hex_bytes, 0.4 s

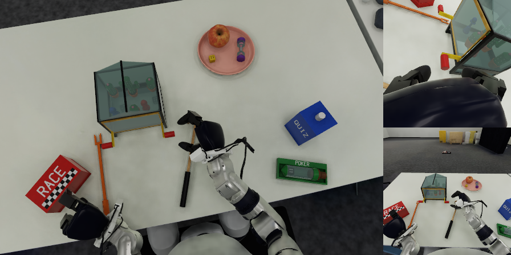R -31 665 193, -84 52 16, -9 -42 90, 48, tips -21 55 132, -23 111 126, -47 35 52. L -319 686 21, -63 48 61, -34 -88 34, 48, tips 22 56 133, 20 109 132, 49 36 55. Camera 755, 0 95 30, 100 0 0

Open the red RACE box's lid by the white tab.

7FC8009238008008008B08008008008008008008008008008419968ED8798207D98B4800800800800800800800800800
